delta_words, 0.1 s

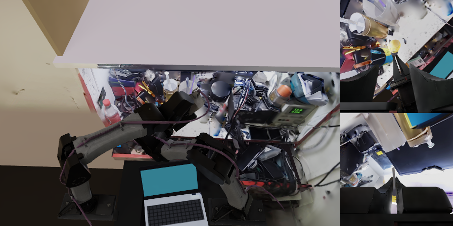R 1 761 461, 33 21 92, -76 -52 39, 4. L 18 670 422, 33 66 67, 59 41 -69, 62. Camera 1051, -1 84 54, 100 1 0

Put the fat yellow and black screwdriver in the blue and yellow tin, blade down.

R left 6 down 1 away 3 tipaway 1 cw 1 tipright 3 close 4 L right 2 down 3 away 10 tipaway 1 ccw 1 open 1
